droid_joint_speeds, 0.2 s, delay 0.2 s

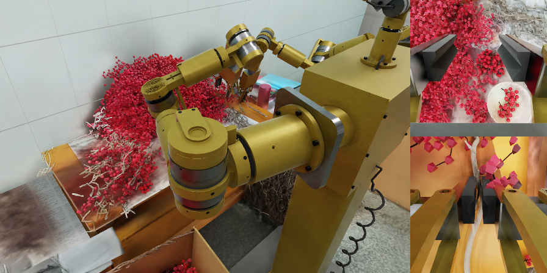R joints -37 65 63 -72 19 100 29, 638 -357 18, 37 -17 -91, -8 -98 16, 6. L joints -1 97 -16 -87 -53 92 -19, 471 -50 245, 51 -38 -77, -86 -21 -46, 47. Camera -253 667 767, 61 -52 -60, -65 -76 0

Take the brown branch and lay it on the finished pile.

[0.37, 0.15, 0.09, 0.61, -0.02, 0.09, -0.32, 1.00, 0.00, 0.00, 0.00, 0.00, 0.00, 0.00, 0.00, 0.46]
